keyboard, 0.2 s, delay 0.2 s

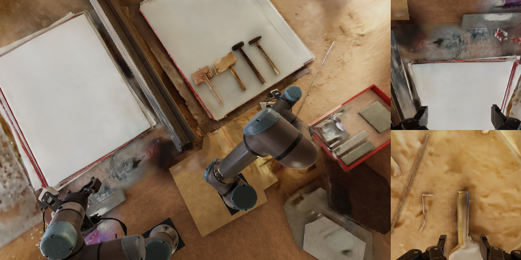R 460 1362 348, 3 100 -5, -99 4 15, 48. L -407 890 -40, -25 88 41, -86 -1 -52, 87. Camera 1408, 0 98 18, 100 0 0

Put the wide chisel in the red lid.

R> f11
